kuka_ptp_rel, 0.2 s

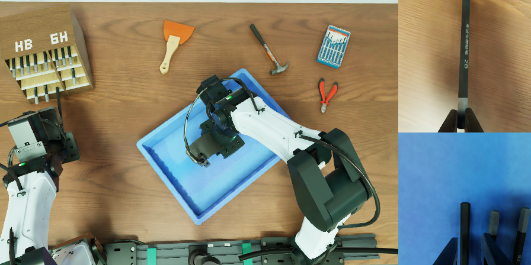R joints 33 109 70 -50 -11 -94, 271 -47 39, -8 11 -99, 81 59 0, 17. L joints 17 71 32 -19 4 3, 280 333 78, 51 12 -85, 25 -97 1, 6. Camera 30 30 885, 32 -4 -95, -3 -100 3

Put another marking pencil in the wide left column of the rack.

R: PTP_REL {A1 -0.18, A2 1.26, A3 -1.43, A4 2.50, A5 0.00, A6 -0.33}
R: GRIP(16.5)
L: PTP_REL {A1 0.00, A2 3.65, A3 2.84, A4 -0.03, A5 0.39, A6 0.16}
L: GRIP(0.0)
